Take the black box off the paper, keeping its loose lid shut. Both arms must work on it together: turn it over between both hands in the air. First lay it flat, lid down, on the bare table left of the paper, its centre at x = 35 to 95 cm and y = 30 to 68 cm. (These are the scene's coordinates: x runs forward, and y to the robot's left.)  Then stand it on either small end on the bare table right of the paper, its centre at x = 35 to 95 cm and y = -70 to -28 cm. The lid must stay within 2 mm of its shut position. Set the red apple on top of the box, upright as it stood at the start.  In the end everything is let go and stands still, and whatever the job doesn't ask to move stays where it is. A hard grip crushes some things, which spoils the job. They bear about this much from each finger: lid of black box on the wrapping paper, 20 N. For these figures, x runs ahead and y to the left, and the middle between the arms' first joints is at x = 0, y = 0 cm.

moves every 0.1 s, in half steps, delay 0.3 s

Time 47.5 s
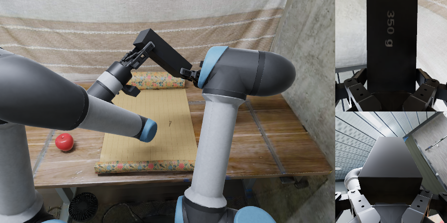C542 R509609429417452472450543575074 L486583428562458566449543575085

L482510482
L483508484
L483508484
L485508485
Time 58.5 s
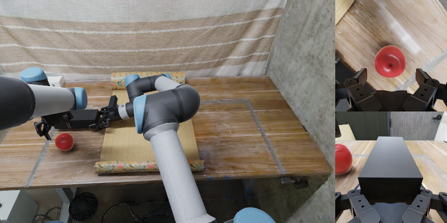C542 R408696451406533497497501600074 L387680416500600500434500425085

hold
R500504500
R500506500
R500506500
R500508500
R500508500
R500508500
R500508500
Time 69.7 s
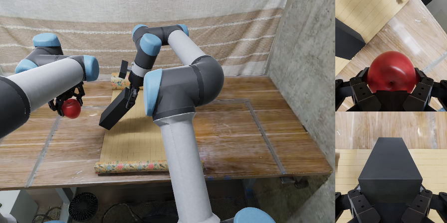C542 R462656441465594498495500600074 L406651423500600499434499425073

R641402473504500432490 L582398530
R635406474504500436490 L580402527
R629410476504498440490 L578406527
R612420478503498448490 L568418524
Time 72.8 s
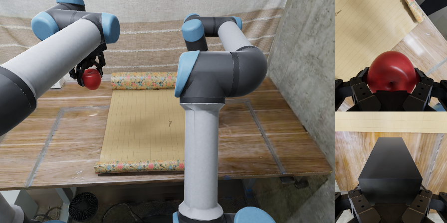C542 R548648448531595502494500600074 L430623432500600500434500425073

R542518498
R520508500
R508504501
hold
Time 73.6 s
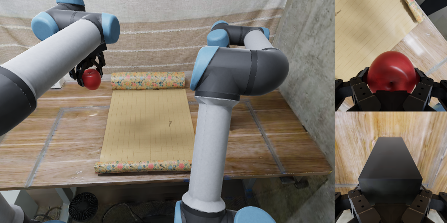C542 R572657448532595502494500600074 L430623432500600500434500425073

R498502500
R498504500
R498506500
R500508500
R500508500
R500508500
R500508500
R498510500
R498510500
R498512500
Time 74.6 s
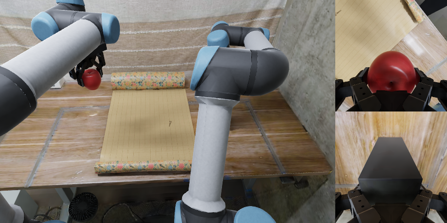C542 R572657448531595502494500600074 L430623432500600500434500425073

R500510500
R500512500
R500512500
R500512500
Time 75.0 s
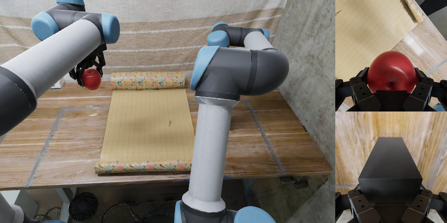C542 R572658448531595502494499600074 L430623432500600500434500425073

R498512500
R498512500
R498512500
R500514500
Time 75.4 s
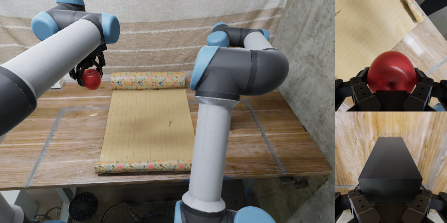C542 R572659448531595503494499600074 L430623432500600500434500425073

R500514500
R500514500
R500514500
R498514500
R498512500
R498510500
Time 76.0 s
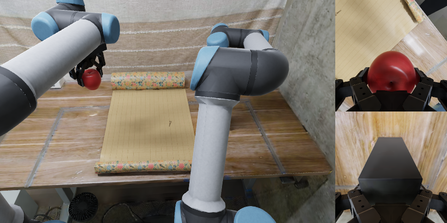C542 R572660448531595503494499600074 L430623432500600500434500425073

R500510500
R500510500
R500508500
R500508500
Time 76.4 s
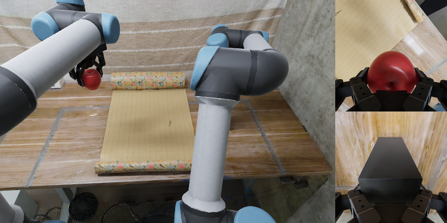C542 R572661448531595503494499600074 L430623432500600500434500425073

R500508498
R500508500
R500500500
hold
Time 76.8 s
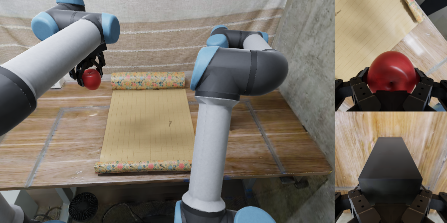C542 R572661448531595502494500600074 L430623432500600500434500425073

hold
R500496500
R500494502
R500494502
R500496502
R500496502
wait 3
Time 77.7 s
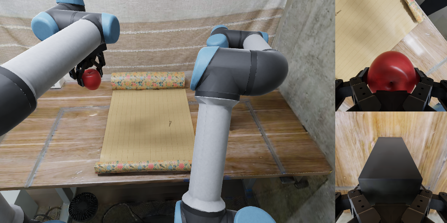C542 R572661448531595502494500600074 L430623432500600500434500425073

hold
hold
hold
hold
R500502500500500500514
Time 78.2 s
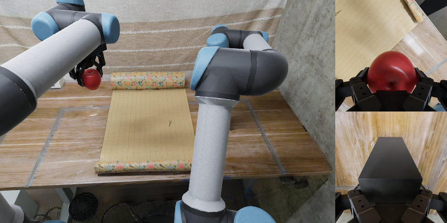C542 R572661448531595502494500600074 L430623432500600500434500425073

R500502500500500500511
R500502500500500500511
R500500500500500500511
R500500500500500500509
hold
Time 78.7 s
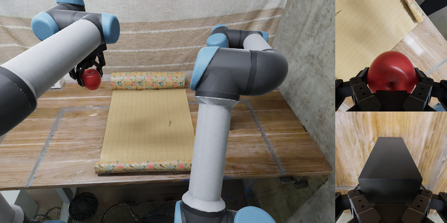C542 R572661448531595502494500600074 L430623432500600500434500425073

hold
hold
hold
hold
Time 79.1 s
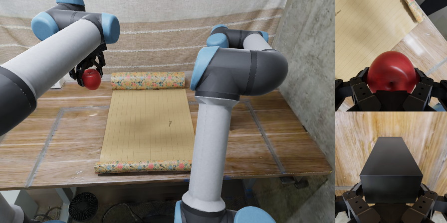C542 R572661448531595502494500600085 L430623432500600500434500425073

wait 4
R498496500
R498492500
R494480499
R490470499
R486454499
R482442498
R480430500
R478424500
R478426498
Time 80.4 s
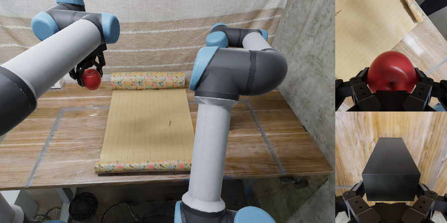C542 R570658448531595502494500600085 L430623432500600500434500425073

R480430498
R484442499
R488452499
R494466499
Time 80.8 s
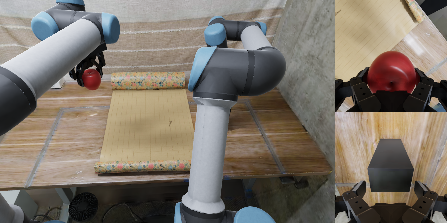C542 R568652448531595501494501600085 L430623432500600500434500425073

R496474498
R498482498
R500486498
R500488498
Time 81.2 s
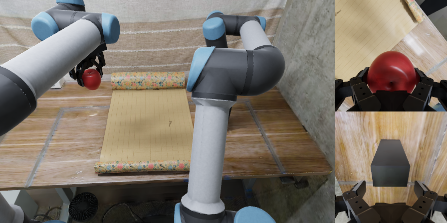C542 R566646448531595501494501600085 L430623432500600500434500425073

R500488500
R500488500
R500492500
R500494500
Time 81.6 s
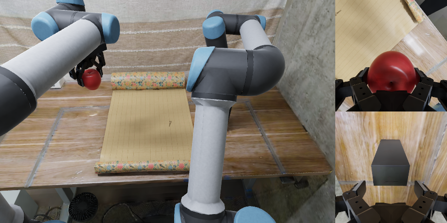C542 R566646448531595501494501600085 L430623432500600500434500425073

hold
hold
hold
hold
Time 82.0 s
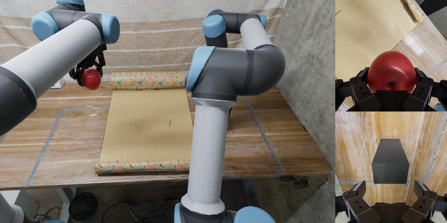C542 R566644448531595502494500600085 L430623432500600500434500425073

hold
R515500493500502500500
R555490471500512500500
R613476434500524500500
R673460386500538500500
R723448330500552500500
R685458350500544500500
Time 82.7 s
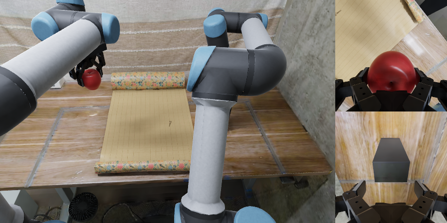C542 R567644448531595502494500600085 L430623432500600500434500425073

R694458309500552500500
R636472352500538500500
R646470309500546500500
R642472266500556500500
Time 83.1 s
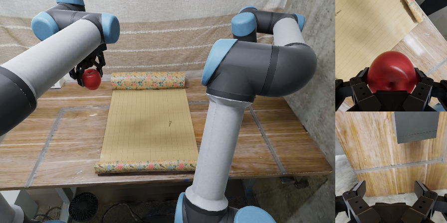C542 R591638431532595496513499599085 L430623432500600500434500425073

R611480303500546502500
R599484274500552502500
R576492266500554502500
R558498264500554500500
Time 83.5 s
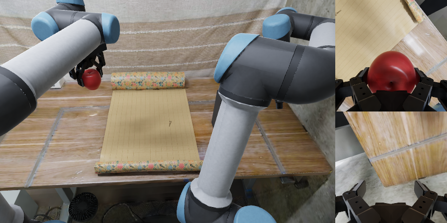C542 R609634409530595491532499595085 L430623432500600500434500425073

R538502283500550500500
R520506331500540500500
R507506386500528500500
R502506434500516502500
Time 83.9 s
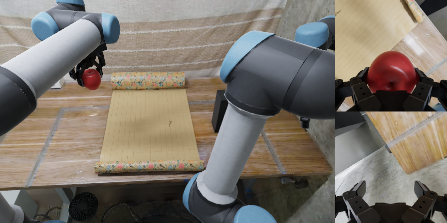C542 R620632382527595484552499586085 L430623432500600500434500425073

R499506466500508502500
R499506484
R499506492
R498504496
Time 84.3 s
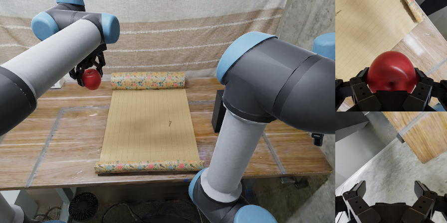C542 R622632366525595481563499578085 L430623432500600500434500425073

R498504498
hold
hold
hold
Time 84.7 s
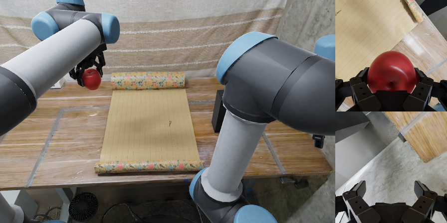C542 R622632364525595481564499577085 L430623432500600500434500425073

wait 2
L515498509500504500490
L557496537500512500490
L622494576500524500490
L704496613500540500490
L684498599500534500490
L751506614500546500490
